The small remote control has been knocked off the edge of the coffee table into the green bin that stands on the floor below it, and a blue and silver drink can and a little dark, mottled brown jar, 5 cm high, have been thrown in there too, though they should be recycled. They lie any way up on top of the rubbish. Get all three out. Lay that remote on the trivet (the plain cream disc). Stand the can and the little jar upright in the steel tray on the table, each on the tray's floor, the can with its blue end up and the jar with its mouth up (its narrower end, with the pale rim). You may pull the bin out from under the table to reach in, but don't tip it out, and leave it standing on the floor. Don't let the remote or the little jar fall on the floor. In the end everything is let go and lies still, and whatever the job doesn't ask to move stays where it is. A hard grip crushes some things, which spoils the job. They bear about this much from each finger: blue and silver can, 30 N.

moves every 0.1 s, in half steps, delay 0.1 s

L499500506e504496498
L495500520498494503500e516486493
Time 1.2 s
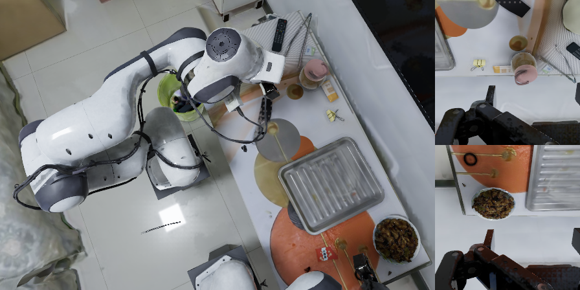C577 R600702209542588522457498590088e458658161 L537702348542588521457499590088e406657275

L488500541498486508500e535472488
L481502565496480511500e556456483
L476502583497476514500e573446482
L465506598496472516500e589440486
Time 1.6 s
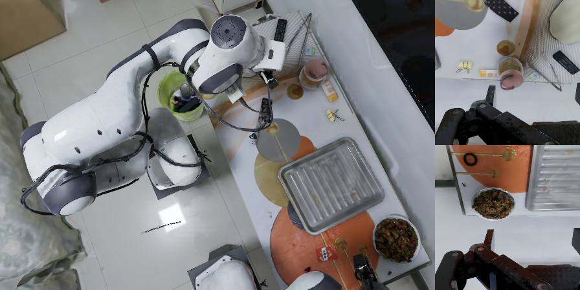C577 R600702209542588522457498590088e458658161 L533703357535591523447498585088e413652273

L455510610492468518500e603436497
L442518621489464519500e615436513
L429526632486460520500e622438533
L416534636485458519500e623446554
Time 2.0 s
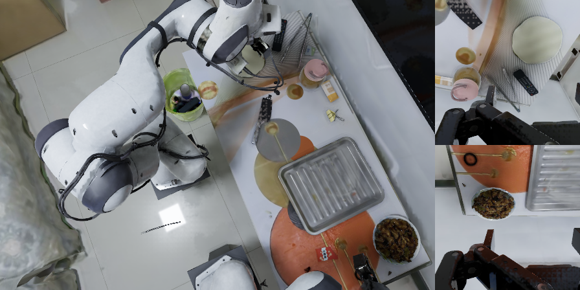C577 R600702209542588522457498590088e458658161 L522706381516596524428495569088e434640275

L397544640481458517500e618454579
L381556637479458516500e606466602
L364570630476458514500e589480622
L350580617474456513500e567496637
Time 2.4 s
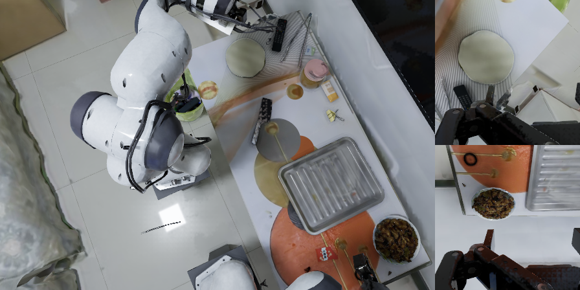C577 R600702209542588522457498590088e458658161 L498718410498599512410493543088e455632291

L335592604473456507500e540510647
L322602585474458506500e514526649
L316610563474458501500e487540644
L317614543475460500500e462550635
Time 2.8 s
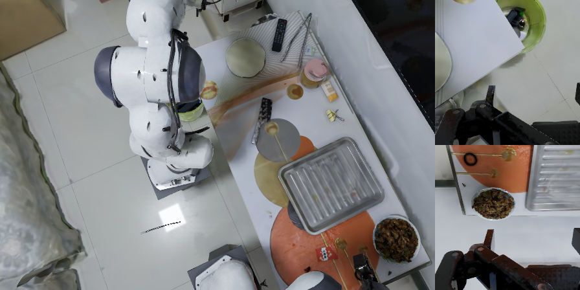C577 R600702209542588522457498590088e458658161 L462739429492599491401493513088e462635320

L315622521475460495500e438562626
L318628504476462493500e424572613
L353614488480466491500e424570585
L370598474482470492500e422568564
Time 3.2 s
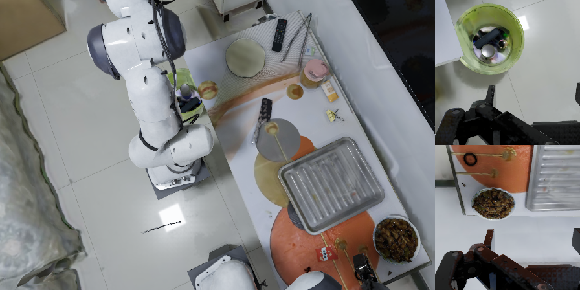C577 R600702209542588522457498590088e458658161 L424765431500596472401496484088e450647344

L379594466484472491500e420566547
L403586463489476491500e430560534
L430566469491482492500e444548521
L454544476494488494500e461534512
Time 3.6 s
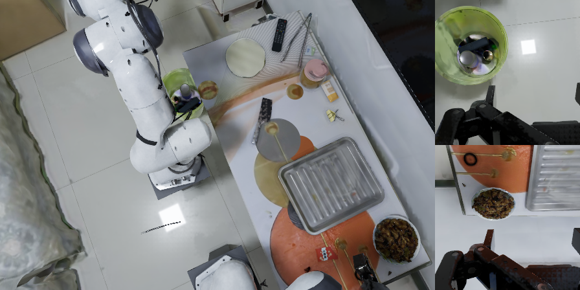C577 R600702209542588522457498590088e458658161 L400784423512592464406499465088e436659353

L475524488498494496500e477522508
L490508497e492508502
hold
hold
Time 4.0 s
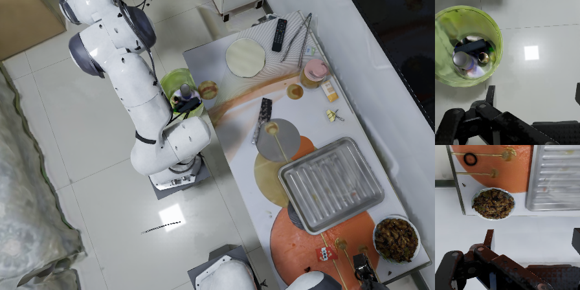C577 R600702209542588522457498590088e458658161 L395789420516591463408500461088e431663355

hold
hold
L508528493499500497470
L517556487499502497470
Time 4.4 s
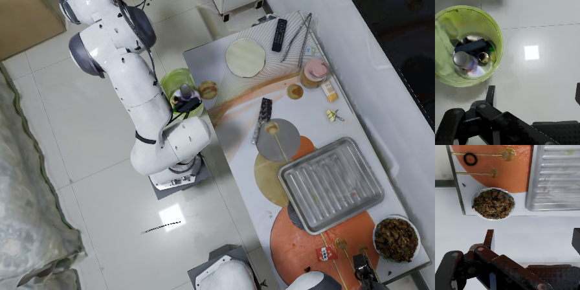C577 R600702209542588522457498590088e458658161 L395789420516591463408500462086e431664355

L521576484500504496473
L520572486502504497484
L517560487502504497494
L518564485502504497500
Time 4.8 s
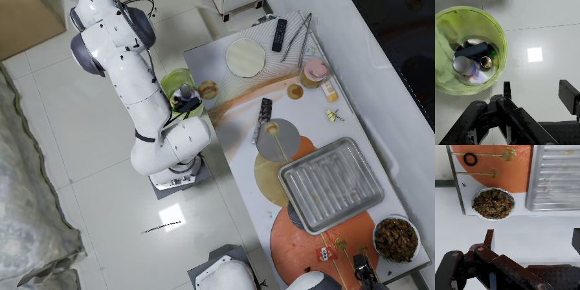C577 R600702209542588522457498590088e458658161 L399803417518591462407503464058e430668358

L518568485502504497500
L518568485502504497500
L520566486502504497500
L520566486503504495500
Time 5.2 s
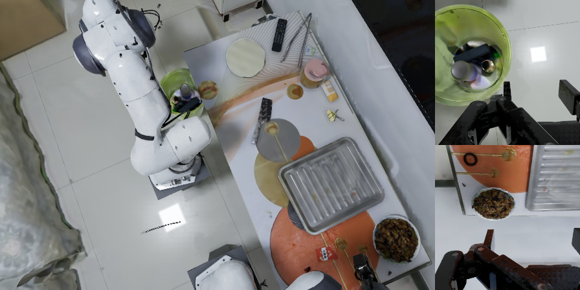C577 R600702209542588522457498590088e458658161 L403816413519591462406505467058e428673360

L517568487503504495500
L515566486
L517566487502504497500
L521566487500504496500
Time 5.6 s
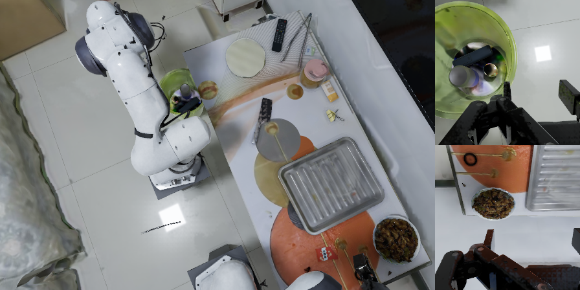C577 R600702209542588522457498590088e458658161 L407830410520590462405508469058e426680363

L520568486500504496500
L516568488502504497500
L507540495
L507532495
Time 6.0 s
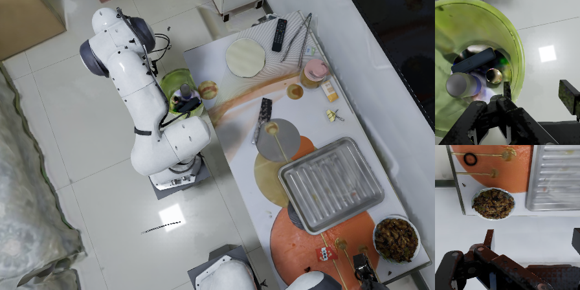C577 R600702209542588522457498590088e458658161 L411843406522590462405511472058e425688366

L507532495501502498500
L512544491500504496500
L506532497
L503518499
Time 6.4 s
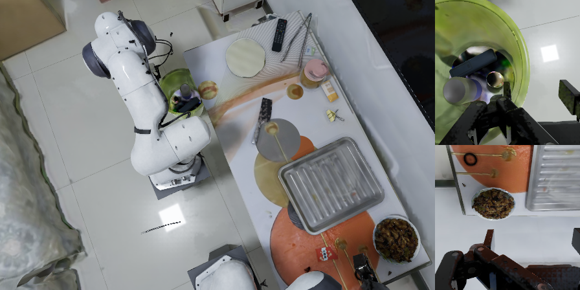C577 R600702209542588522457498590088e458658161 L413850405523590462405513473058e424693367

L504514498
L506522494
L504522498503502499500
L503516499
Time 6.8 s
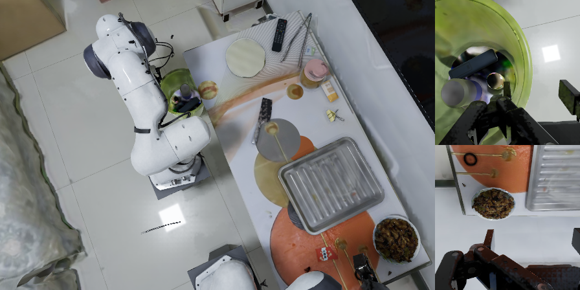C577 R600702209542588522457498590088e458658161 L414854404523590462405513473058e424696367

L504514498
L504516498
L504516498
L502510501
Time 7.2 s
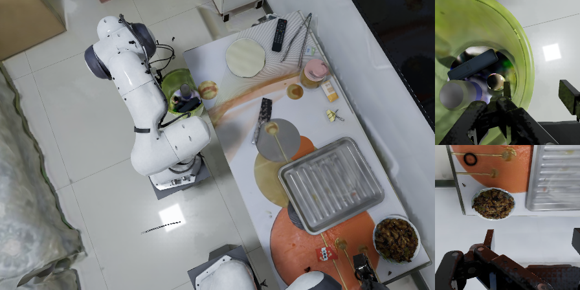C577 R600702209542588522457498590088e458658161 L415856403523590462404514474058e423697368

L499504502
hold
hold
hold
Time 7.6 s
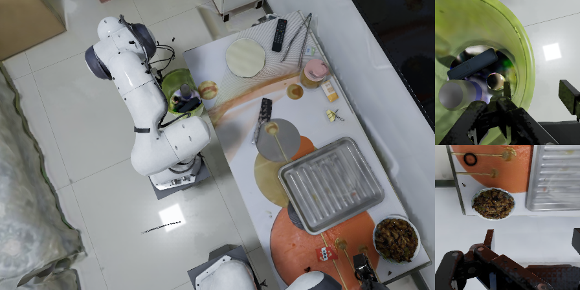C577 R600702209542588522457498590088e458658161 L415857403523590463404514474058e423699368

hold
L504518489
L508536477498502499500
L511546476
L509536484
L503522490
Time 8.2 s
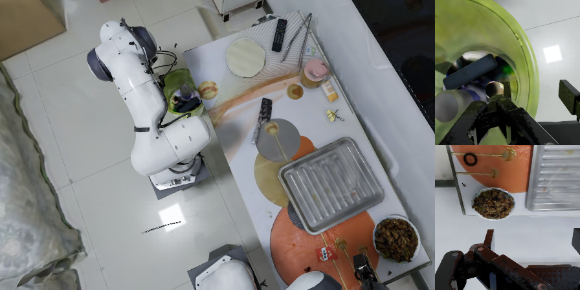C577 R600702209542588522457498590088e458658161 L417864399523589462404514475058e423703368

L501510494
L501514494
L500514496
L501516494
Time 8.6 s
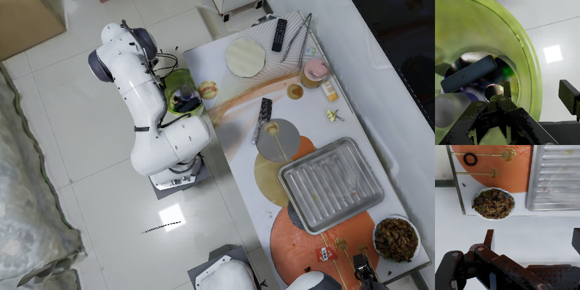C577 R600702209542588522457498590088e458658161 L418867398524589462404514475058e423705368

L501516494
L500514496
L500514496
L500510496
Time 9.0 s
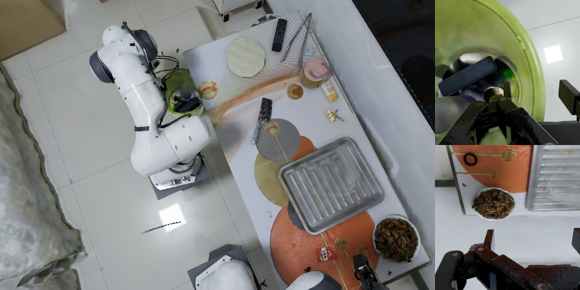C577 R600702209542588522457498590088e458658161 L418870396524589462404514475058e423707369

L499506497
hold
hold
hold
L497500501502500501460
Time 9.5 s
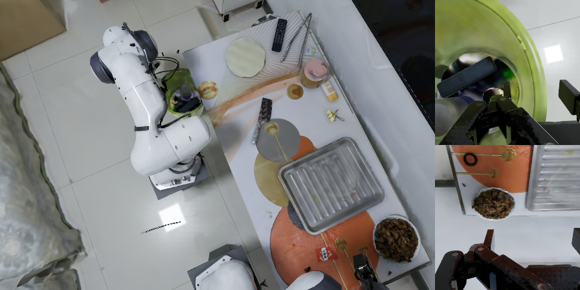C577 R600702209542588522457498590088e458658161 L419871396524589462404514475058e423708369

L499500502502500501460
L501500498500500500460
L501498498500500500460
L500498500500500500467
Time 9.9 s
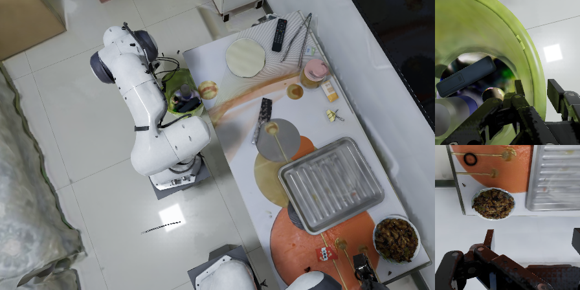C577 R600702209542588522457498590088e458658161 L418871396523590462404514475028e423708369

L500498500500500500478
L500498500500500500480
L500498500500500500480
L500498500500500500480
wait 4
L491498495
L481498489
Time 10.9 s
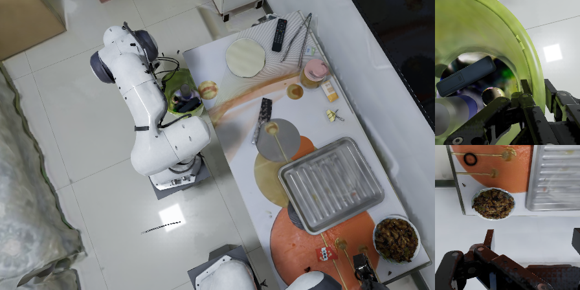C577 R600702209542588522457498590088e458658161 L418871396523590462404514475020e423708369

L470498480
L463498476
L455498474
L449500473
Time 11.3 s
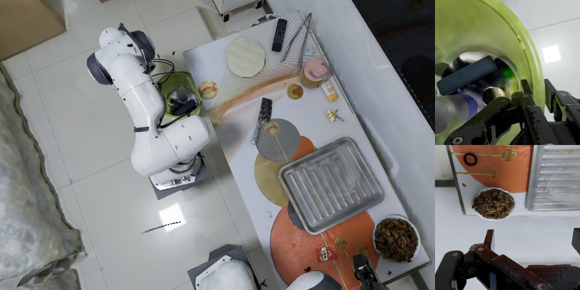C577 R600702209542588522457498590088e458658161 L412870392523590462404514475020e420707367

L446500469
L445500467
L444500468
L443500470
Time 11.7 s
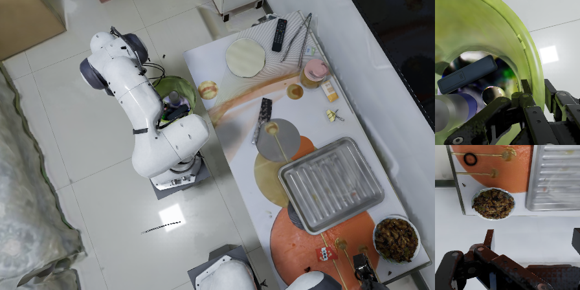C577 R600702209542588522457498590088e458658161 L401870385523590462404514475020e415707364

L449502473
L457502475
L467504481
L482504492
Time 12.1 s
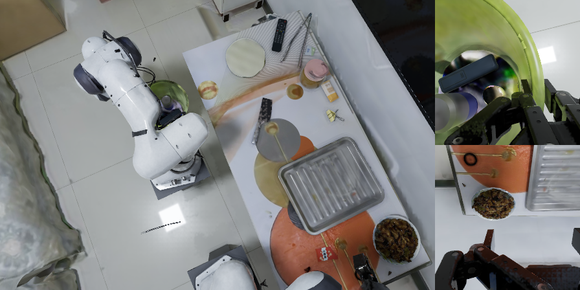C577 R600702209542588522457498590088e458658161 L391870380523590462404514475019e411707360

L485504494
L483504493
L478506490
L480506491
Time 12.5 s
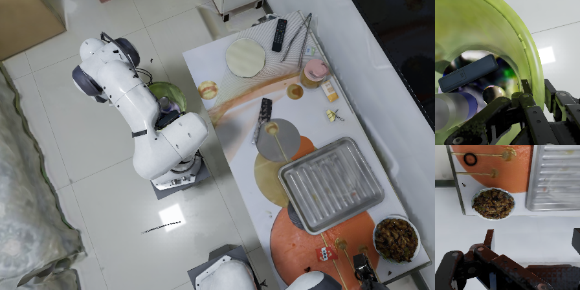C577 R600702209542588522457498590088e458658161 L388870378523590462404514475019e409707359

L485506494
L487504495
L485504494
L485506494
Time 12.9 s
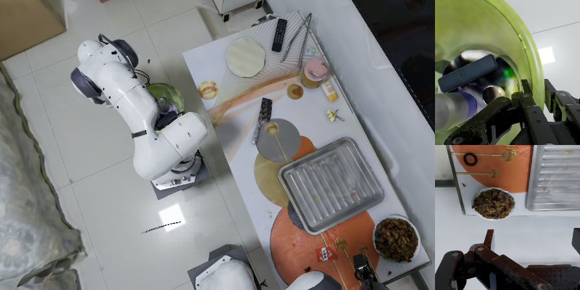C577 R600702209542588522457498590088e458658161 L385870376523590462404514475019e408708358

L490506497
L496504500
L499504502
L499504502
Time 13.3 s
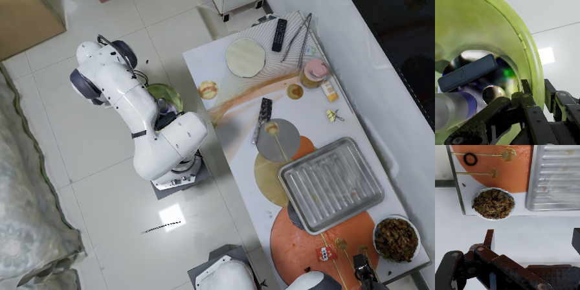C577 R600702209542588522457498590088e458658161 L384870376523590462404514475019e407708358

L499504502
L499504502
L498504499
L498504499
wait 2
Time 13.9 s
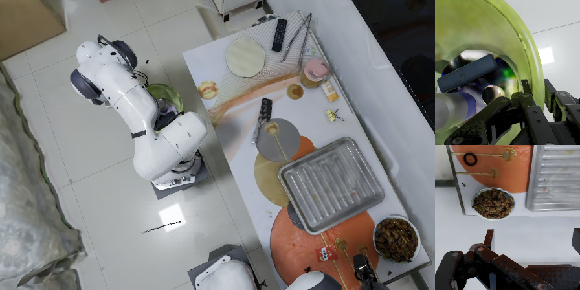C577 R600702209542588522457498590088e458658161 L383870376523590462404514475019e407708358

hold
hold
L502502501500500500534
L502502501500500500534
L502500501500500500533
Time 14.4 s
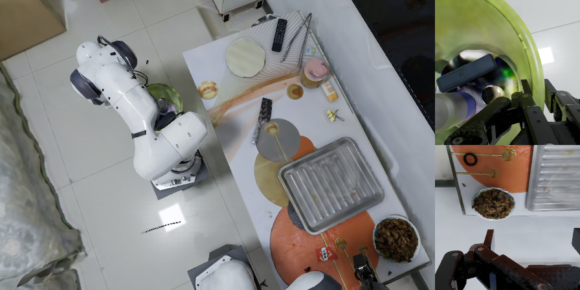C577 R600702209542588522457498590088e458658161 L383871376523590462404514475025e407709358

L499496502500500500523
L499494502500500500513
hold
hold
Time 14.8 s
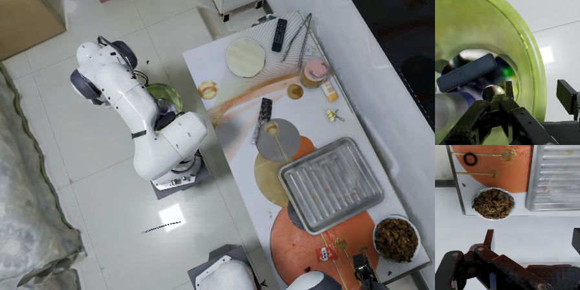C577 R600702209542588522457498590088e458658161 L383871376523590462404514475053e407708358

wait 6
L492478509
L487456518
L495434525500500500535
L507432525500500500535
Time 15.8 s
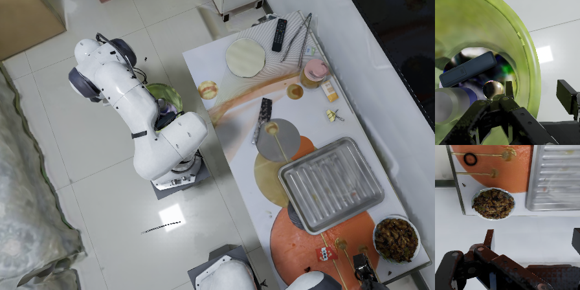C577 R600702209542588522457498590088e458658161 L382867378523590463404514475053e408706358

L533456514509496505532
L552472506515494511522
L567488495518494513512
L569490496517494514500
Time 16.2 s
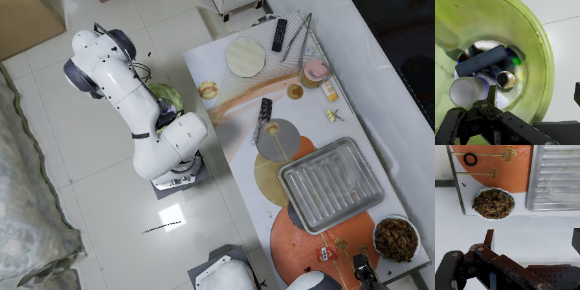C577 R600702209542588522457498590088e458658161 L389856382519593469404511473087e411692358

L564490500517494514500
L565490498518494513500
L558490499516494512500
L548492500513494510500
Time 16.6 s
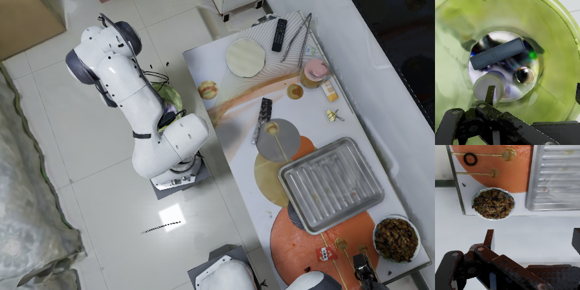C577 R600702209542588522457498590088e458658161 L402854381511598482405505470088e417685360

L538494501509496508500
L521496500506498506500
L514496499504498505500
L514496499505498503500
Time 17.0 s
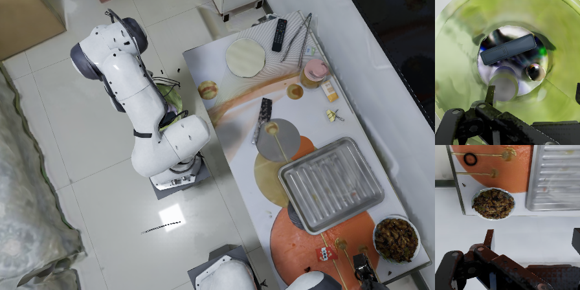C577 R600702209542588522457498590088e458658161 L409853381506599489405503468088e421683361

L521498500505498503500
L520498502505498503500
L515498502504498505500
L515498502
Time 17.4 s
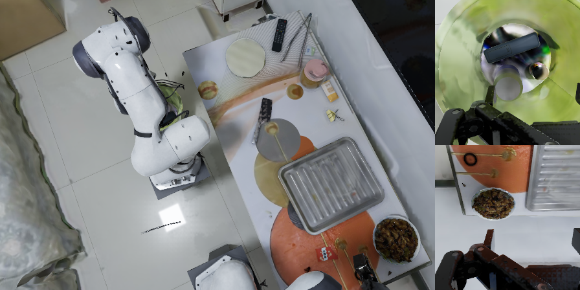C577 R600702209542588522457498590088e458658161 L413852381504600492406502467088e423683362

L514498499502500504500
L511498501503500502500
L504498500
hold
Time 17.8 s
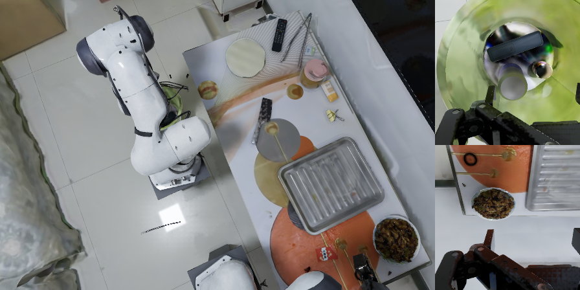C577 R600702209542588522457498590088e458658161 L415852381502600494406500467088e425683364

hold
hold
hold
R500496525502486504500 L503522515502508501494
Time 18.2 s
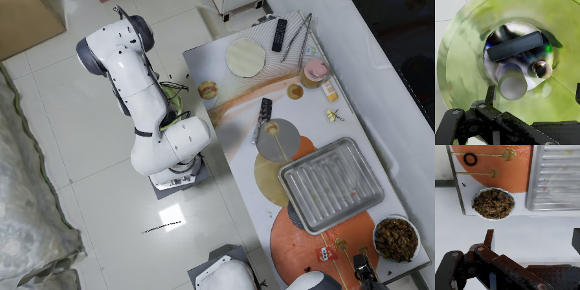C577 R600702209542588522457498590088e458658160 L415852381502600495406500467088e425683364

R499492550504474509500 L504542525504516500494
R500486569508468514500 L505558532504520500500
R502484565508466514500 L501556531503520502500
R498486564508466514500 L500550532503520502500
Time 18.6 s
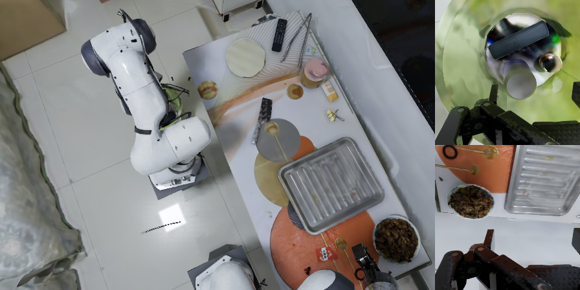C577 R599700220532589531441493581088e467652156 L416860386502600497403501478082e425691367

R498486564506466513500 L503550532503520502500
R500486564507466511500 L502554529503520502500
R501486563509468512500 L498552529503522502500
R499486562509468512500 L497530517503512502500
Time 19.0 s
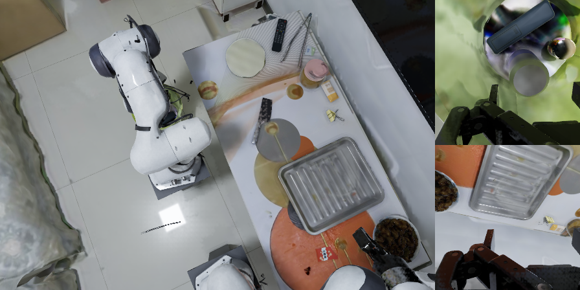C577 R599698231517590541426485565088e479646153 L417869391501600499400501491082e426700369

R500484564507466511500 L499510506
R499484566509466512500
R498486564509466512500
R499486562510466510500
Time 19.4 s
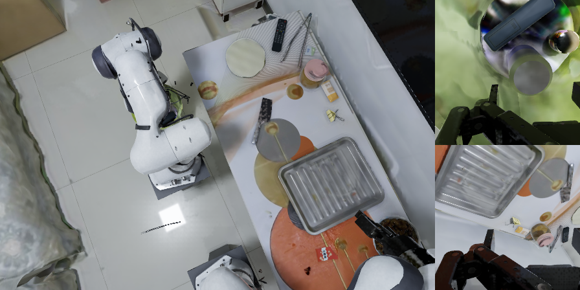C577 R598695246497587549413474542088e496639154 L417872394500600500400500496082e426704370

R500484564510468510500
R502484565511468513500
R501484563511466513500
R501484563511466513500
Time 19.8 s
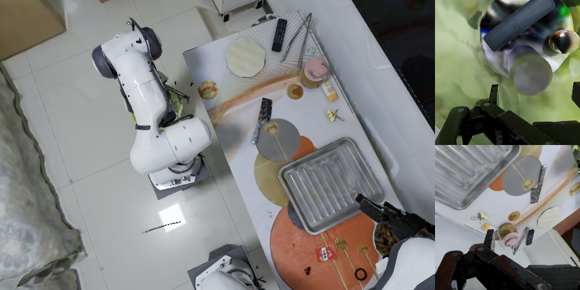C577 R598693258481583552408466521088e508634159 L417872393500600500400500496082e426704370

R501484563512468511500
R502490538508482507500
R503492532505486507500
R496488532508482507500
